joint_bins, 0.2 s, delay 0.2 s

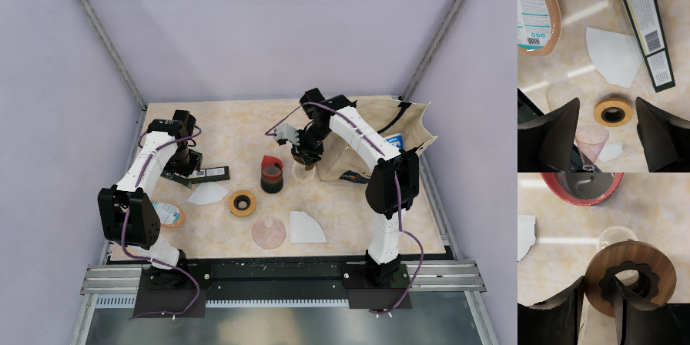R joints 25 111 105 -72 -21 -63, 348 -107 151, -1 40 -91, 100 1 -1, 31. L joints -9 91 81 -76 -13 -79, 287 269 146, 9 21 -97, 95 -32 1, 64. Camera -172 16 942, 51 4 -86, 0 -100 -4

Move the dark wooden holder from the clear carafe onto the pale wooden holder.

128 130 145 114 127 128 0 128 128 128 128 128 128 188
